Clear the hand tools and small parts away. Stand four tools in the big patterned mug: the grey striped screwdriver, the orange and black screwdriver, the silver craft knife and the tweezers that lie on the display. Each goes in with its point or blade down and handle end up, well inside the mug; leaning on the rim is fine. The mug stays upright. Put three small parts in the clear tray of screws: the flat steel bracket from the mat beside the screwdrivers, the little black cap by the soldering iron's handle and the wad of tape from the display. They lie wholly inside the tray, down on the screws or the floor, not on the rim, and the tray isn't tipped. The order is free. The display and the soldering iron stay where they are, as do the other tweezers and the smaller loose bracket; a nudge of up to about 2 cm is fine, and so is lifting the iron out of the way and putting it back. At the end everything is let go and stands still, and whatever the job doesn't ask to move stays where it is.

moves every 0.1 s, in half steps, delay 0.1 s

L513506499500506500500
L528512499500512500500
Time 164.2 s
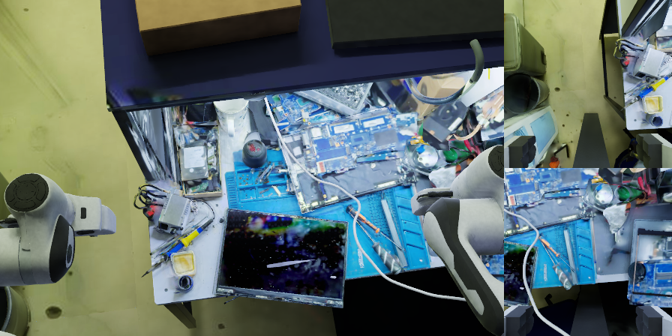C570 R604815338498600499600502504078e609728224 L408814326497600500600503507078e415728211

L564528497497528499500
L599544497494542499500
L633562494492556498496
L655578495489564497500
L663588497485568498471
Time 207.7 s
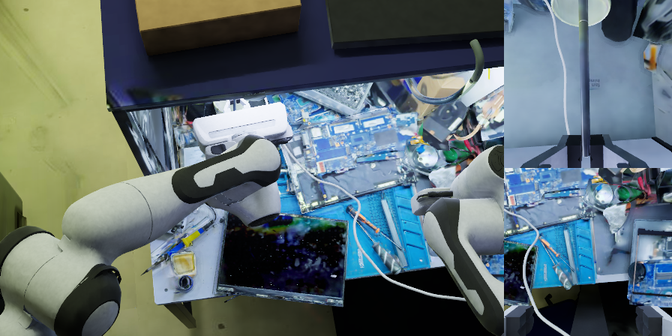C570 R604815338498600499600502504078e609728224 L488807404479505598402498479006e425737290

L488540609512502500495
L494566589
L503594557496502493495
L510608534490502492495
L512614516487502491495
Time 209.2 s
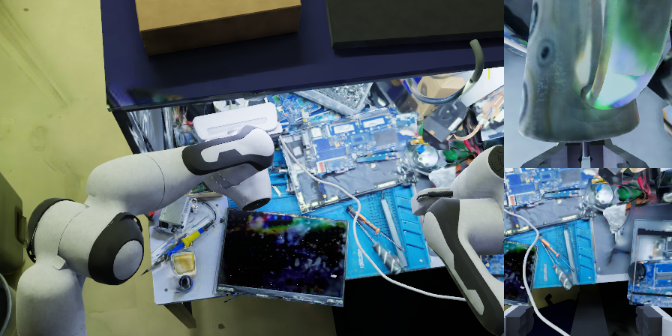C570 R604815338498600499600502504078e609728224 L485845419479512597402498479006e429760311

L504498507504502495514
L504500507504502495514
L503500505
L503502505
L502502503
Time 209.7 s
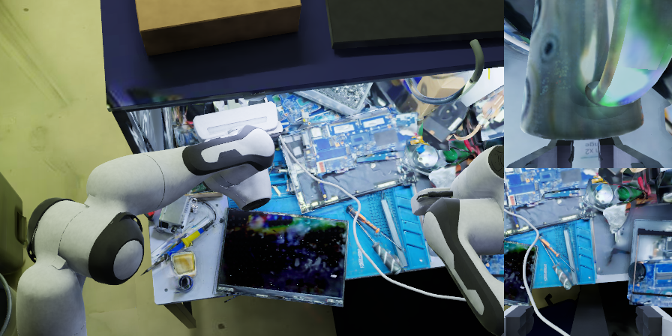C570 R604815338498600499600502504078e609728224 L486844420479511597402499479019e429760311

hold
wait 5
L500496493
L503494486
L508486460
L512478436
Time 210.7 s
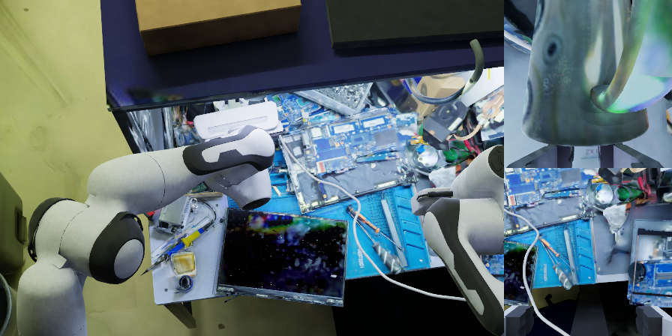C570 R604815338498600499600502504078e609728224 L486845420480511597402500480019e429761311

L517470395
L518462359498496501500
L510448328492480495500
L503434309489464490500
R493512497500496500500 L488420304490440480500
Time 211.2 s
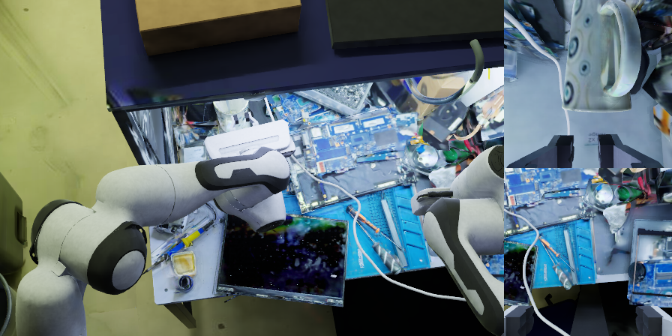C570 R604815338498600499600502504078e609728224 L493843403475512596403503475019e432755307

R487522494500494500500 L475412306489424471500
R470556486502484499485 L455414316493410462500
R452584480504476500485 L440420325496402455500
R437618475504466500477 L418428339502398447500
R430638471503462501485 L407436351508394441500
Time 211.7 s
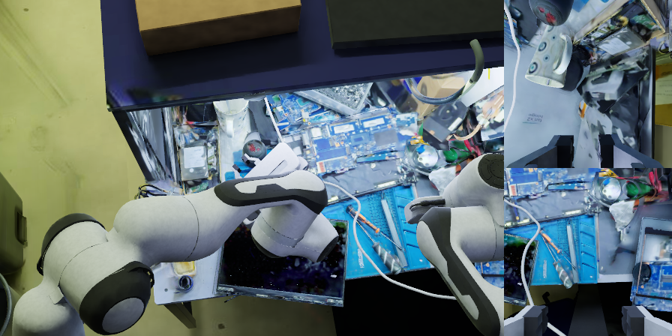C570 R600822335499600499599501511054e610727225 L490829369434527570433521429019e437743294

R428650472500460500485 L391442363513392435500
R429656474498458501506 L376444370519390432500
R435658479496460500500 L359448381525392430500
R440660483494462501500 L344454387532394430500
R449656490494466501500 L327462394537398432500
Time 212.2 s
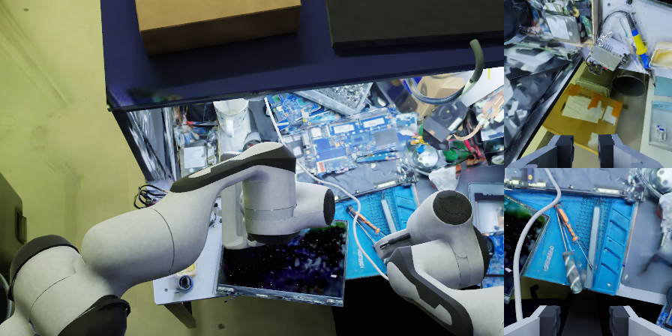C570 R589847329501600501594499535038e609723240 L474821346420558518510541409019e431732278

R455652493494468501500 L315466397543400433500
R466636498497474502500 L305470407547402435500
R472622501498478501500 L299474416551402438500e506506213
R479590508501484502500 L300482429550408436500e500526255
R483564515501488502500 L305492441547412433500
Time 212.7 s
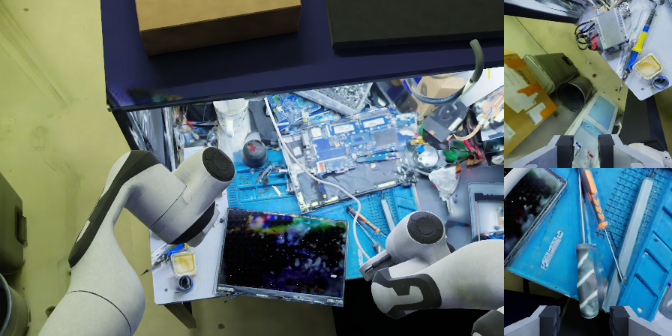C570 R583871325501600500586499551038e602723271 L443814333450586488578538450019e426723239

R487538517 L322502453543422433500
R488520519 L338508464541430437500
R490510518 L380508474533448451500
R489506516 L417508481526462462500
R491506515 L461506487519480478500
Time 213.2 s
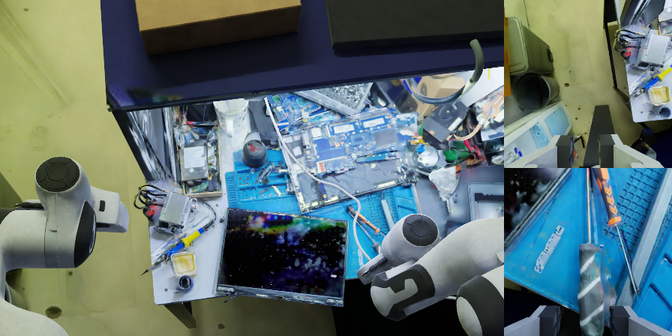C570 R583876325501600499584500555038e599726282 L410813328489599493599511500019e424726217

R492508514 L491504489515492486500
R493508511 L505504490512498493500
R495510508 L507502489510500494500
R496508505 L507502489510500494500
R498506501 L507502489510500494500
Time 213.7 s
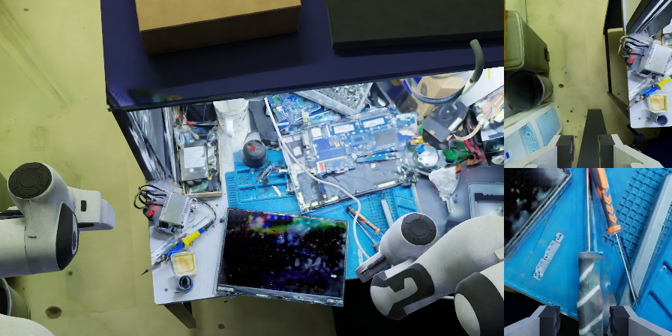C570 R582877327500600501584500555038e598726284 L406814328495600496600506506019e424726216

L504502488510500496500
L500500488506500499500
L497498492
R500496500 L498496497
R500496500
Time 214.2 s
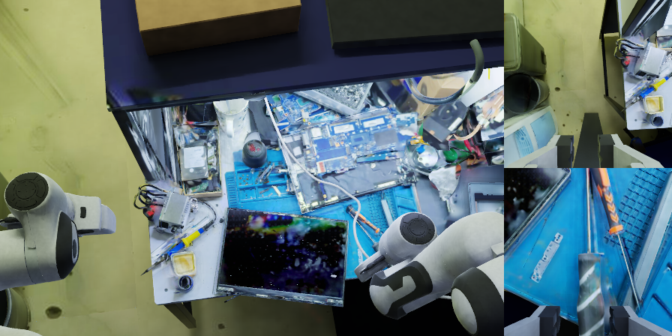C570 R581878327500600500584500555038e598727285 L407814326497600500600503507019e425728213

R500496500 L499500506
R500496500 L500502504
R500496500 L500502504
R500496500 L500502504
R500496500 L500502504
R500496500 L500502504
R500496500 L500502504
R500496500 L500502504
R500496500 L500502504
R500496500 L500502504
R502496499 L500502504
L500502504
L500500504
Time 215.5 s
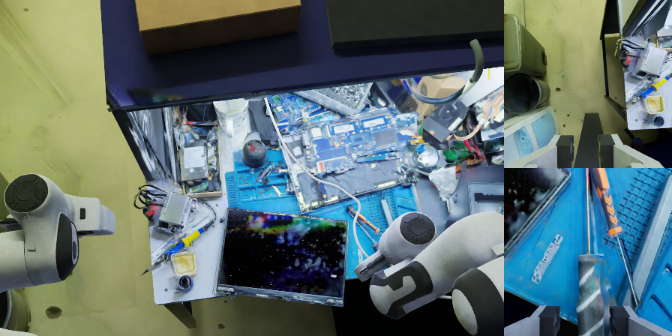C570 R581877327500600501584500555038e598727285 L407814326497600500600503507019e425728212

R502500496 L500498504
R501500494
R501500494
R501500494
R501500494
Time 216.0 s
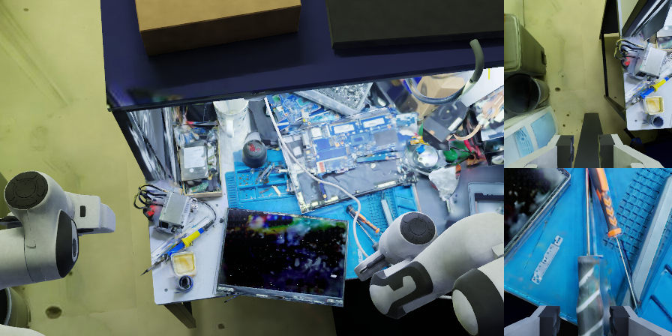C570 R581877327500600501584500555038e598727285 L407814327497600500600503507019e425728213

R501500494
R502500496
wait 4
R501506502
R500512504
R501526506500496500500
R500538507
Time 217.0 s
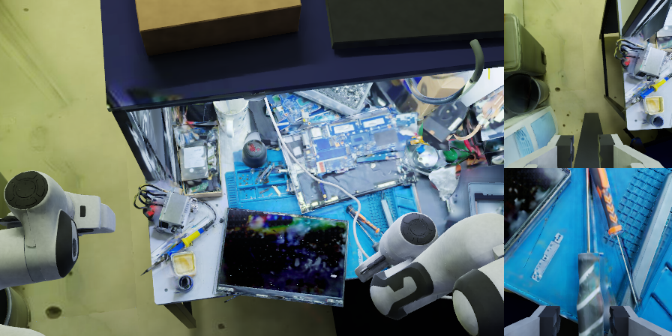C570 R582877327500600501584500555038e598727285 L407814327497600500600503507019e425728213

R500546507
R498552508
R496552509
R496548512
R496538517
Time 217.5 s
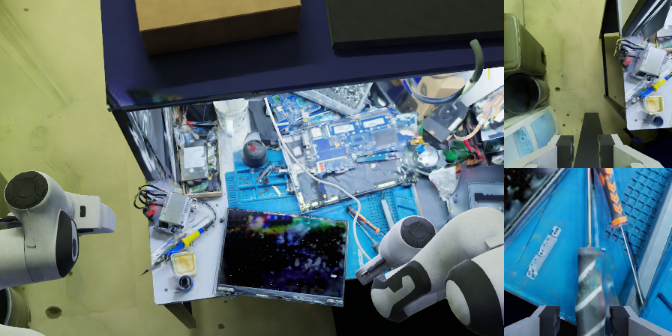C570 R582881326500600500583500556038e596728289 L407814327497600500600503507019e425728213

R495532518
R496526519
R495524518
R496522517
R496524517
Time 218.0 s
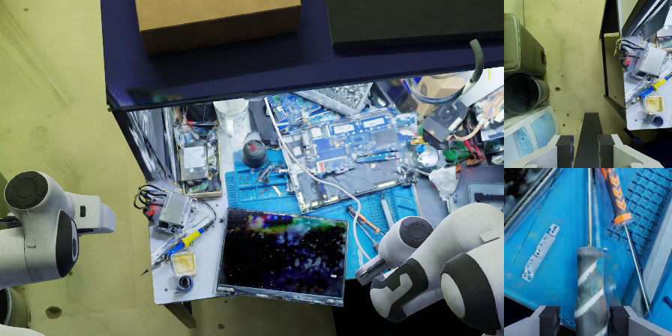C570 R582882326500600500583500556038e595730292 L407814327497600500600503507019e425728213

R497524511
R499522506
R502518499
R502510496
R502502496
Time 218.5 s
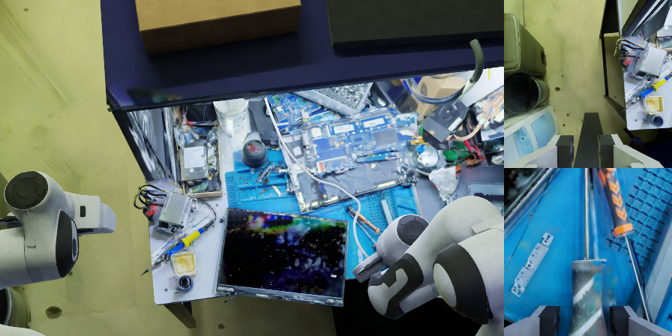C570 R581885328500600501583500556037e594732295 L407814327497600500600503507019e425728213

R503496498
R503494498
R503494498
R503494498
R502494499
R503494498
R503494498
R503494498
R503494498
R502494499
R501494497
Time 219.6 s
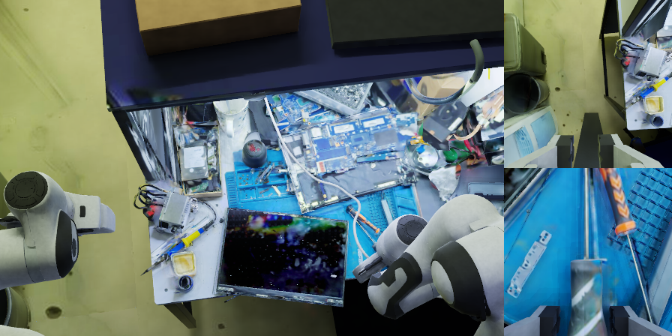C570 R582886328500600500583500556037e593733296 L407814327497600500600503507019e425728213

R501494497
R500496496
R500496496
R500498496497498499463
R499500498497498499463
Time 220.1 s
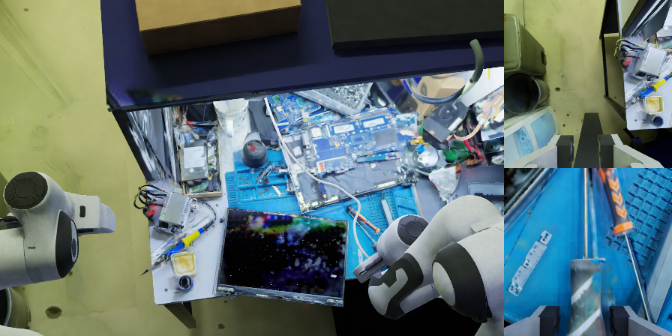C570 R582885328500600501583500556032e594732296 L407814327497600500600503507019e425728213

R499500498499500498475
R498500501500500500475
R498500501500500500475
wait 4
R498494501
R498486501
R494452501500494500490
R490420504500490500490
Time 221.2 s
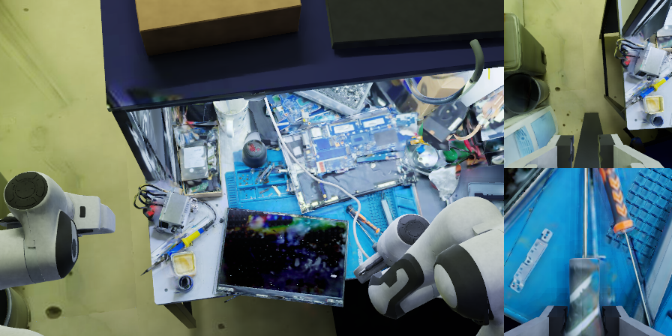C570 R582884328501600500582500557026e595731292 L407814327497600500600503507019e425728213

R478374507502468499490
R473340510505448497490
R459324514508426495490
R444322516511410491490
R419338522515400486490
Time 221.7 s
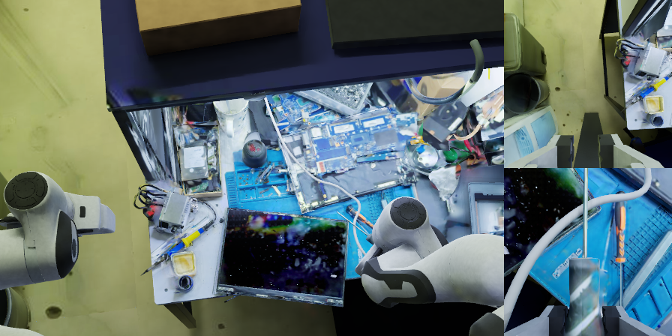C570 R576863331504600500561498579026e601722268 L407814327497600500600503507019e425728213

R396354530514394482490
R377376544517394475490
R364390554519394469490
R354408568523396465490
R345418576525398461490
